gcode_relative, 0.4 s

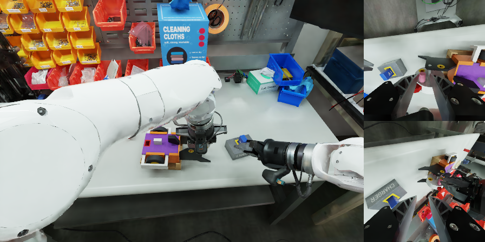R 450 -214 140, 62 53 -57, -2 74 67, 26. L 491 -97 129, 23 -15 -96, 16 98 -11, 23. Camera 96 17 658, 68 -8 -73, -12 -99 0

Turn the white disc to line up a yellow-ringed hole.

T1 G91 G1 X0.0 Y0.0 Z0.0 A0.0 B0.0 C0.0 S25.7
T2 G91 G1 X1.3 Y8.5 Z0.6 A0.0 B0.0 C0.0 S21.7
